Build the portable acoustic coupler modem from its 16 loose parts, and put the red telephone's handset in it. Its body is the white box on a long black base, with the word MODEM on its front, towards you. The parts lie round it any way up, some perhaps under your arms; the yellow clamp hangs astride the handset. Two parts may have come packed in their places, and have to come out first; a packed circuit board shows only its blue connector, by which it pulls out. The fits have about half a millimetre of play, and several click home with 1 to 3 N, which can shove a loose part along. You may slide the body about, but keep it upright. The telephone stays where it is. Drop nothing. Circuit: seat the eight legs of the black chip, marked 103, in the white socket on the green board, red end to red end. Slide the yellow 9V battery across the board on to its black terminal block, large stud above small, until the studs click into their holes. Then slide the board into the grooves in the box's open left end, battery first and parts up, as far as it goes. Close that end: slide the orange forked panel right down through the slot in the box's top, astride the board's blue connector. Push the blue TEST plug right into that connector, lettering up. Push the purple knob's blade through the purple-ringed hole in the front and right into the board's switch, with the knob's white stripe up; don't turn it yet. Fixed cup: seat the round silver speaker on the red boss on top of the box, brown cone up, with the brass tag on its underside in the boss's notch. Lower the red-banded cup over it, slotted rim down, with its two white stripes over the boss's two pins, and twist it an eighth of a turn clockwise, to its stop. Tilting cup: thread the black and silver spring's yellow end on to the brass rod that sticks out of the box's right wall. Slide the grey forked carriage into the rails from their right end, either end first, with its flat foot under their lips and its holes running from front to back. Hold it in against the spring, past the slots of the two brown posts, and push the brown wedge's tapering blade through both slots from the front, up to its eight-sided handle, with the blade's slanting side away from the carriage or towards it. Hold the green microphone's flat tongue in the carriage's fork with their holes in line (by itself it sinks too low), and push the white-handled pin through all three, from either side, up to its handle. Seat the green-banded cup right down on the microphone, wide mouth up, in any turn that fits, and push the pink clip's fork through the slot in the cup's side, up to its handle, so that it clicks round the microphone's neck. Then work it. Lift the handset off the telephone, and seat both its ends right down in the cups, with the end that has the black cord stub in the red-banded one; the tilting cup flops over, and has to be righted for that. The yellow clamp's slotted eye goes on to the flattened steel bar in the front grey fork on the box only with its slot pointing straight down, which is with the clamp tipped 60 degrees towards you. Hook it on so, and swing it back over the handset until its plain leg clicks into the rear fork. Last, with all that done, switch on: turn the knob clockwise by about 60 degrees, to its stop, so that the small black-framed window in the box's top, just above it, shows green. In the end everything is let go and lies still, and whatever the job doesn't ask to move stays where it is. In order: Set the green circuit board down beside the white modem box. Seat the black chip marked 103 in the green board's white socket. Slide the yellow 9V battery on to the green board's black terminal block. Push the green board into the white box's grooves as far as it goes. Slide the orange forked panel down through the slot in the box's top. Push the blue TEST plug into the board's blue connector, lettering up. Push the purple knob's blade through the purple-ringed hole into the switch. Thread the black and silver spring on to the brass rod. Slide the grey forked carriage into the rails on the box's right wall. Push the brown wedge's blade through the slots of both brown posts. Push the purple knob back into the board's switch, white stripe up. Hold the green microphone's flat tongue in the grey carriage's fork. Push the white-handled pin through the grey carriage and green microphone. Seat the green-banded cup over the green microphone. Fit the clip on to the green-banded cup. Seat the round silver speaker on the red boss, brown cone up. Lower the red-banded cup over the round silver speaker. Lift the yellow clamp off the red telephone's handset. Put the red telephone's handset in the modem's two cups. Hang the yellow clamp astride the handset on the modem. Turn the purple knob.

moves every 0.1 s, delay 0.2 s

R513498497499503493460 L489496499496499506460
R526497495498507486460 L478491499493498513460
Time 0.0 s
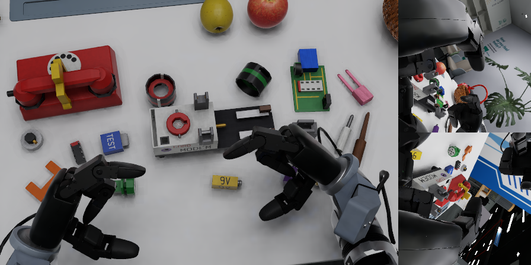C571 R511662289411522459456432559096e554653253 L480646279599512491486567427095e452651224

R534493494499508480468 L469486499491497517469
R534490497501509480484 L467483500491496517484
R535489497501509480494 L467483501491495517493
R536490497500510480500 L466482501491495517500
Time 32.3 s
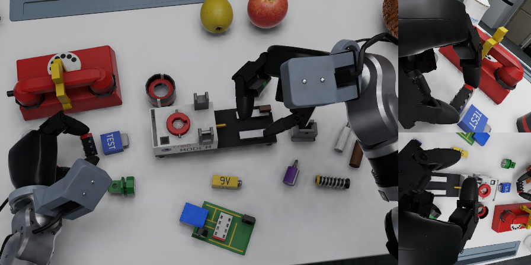C571 R512652309452559435430518569028e559639275 L457683315560568542528531409035e443648240

R489502510481502503500 L533472495517506490490
R492501507486501502500 L526478495513505492490
R493500505487501502500 L528479494511505493490
R492498503487501502500 L531479493511504493490
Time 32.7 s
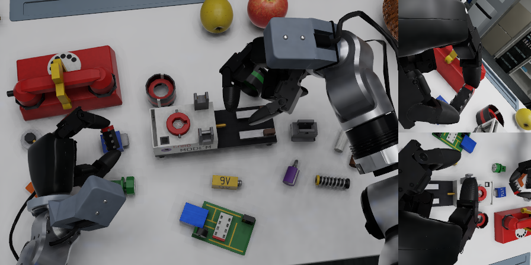C571 R508653313448541425431532565028e553636280 L467674314569552551527546416035e445650238

R492498503487500503500 L532479493511504493490
R492498502487500503500 L533478492511505493490
R493498501486500503500 L534478491512505493490
R493497501487500502500 L534479491511505493490
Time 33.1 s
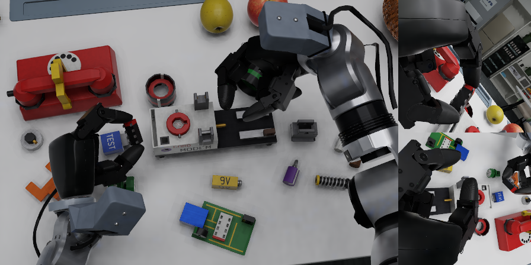C571 R506653314446527421432541561028e549634283 L477666314574540554528555421035e448652237

R493497499487501502500 L535479490512506492490
R493497498487501502500 L535480490512506492490
R493496498488500502500 L533481490512506493490
R493495498488500502500 L528485490511505494490
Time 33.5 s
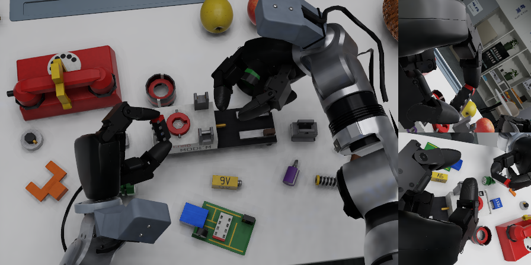C571 R505653313443512419432549555028e546632285 L488658312579525555529565429035e453654238

R494496497489500502500 L524489490509505494490
R495496497491500502500 L521492491508505494490
R495495498493499501500 L518494492506505495490
R495495499495499501500 L515495493505504496490
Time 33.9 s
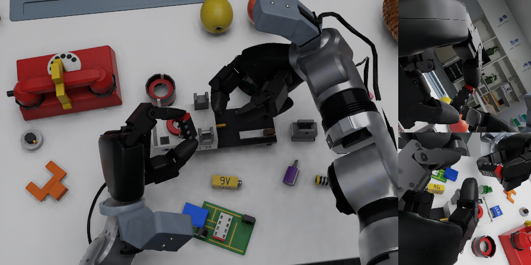C571 R504653313442499419432556548028e543630286 L496653310583514555530572437035e456655240

R495495499 L513497493505504496490
R496495500 L512498492506504495490
R496495501 L511500491506504495490
R497495501 L511500491506504495490
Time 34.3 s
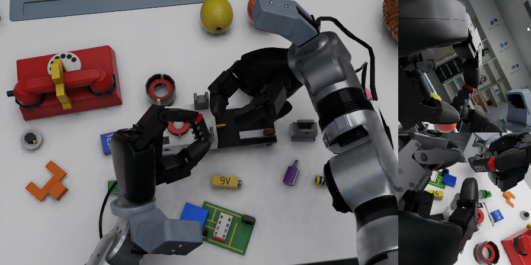C571 R504653312441494419432558545028e542630286 L499652309584507553530576442035e458656242

R497495501 L510500492506504495490
R497496500 L508500493504504496490
R498497500 L506501494501503497490
R498498500 L505501496
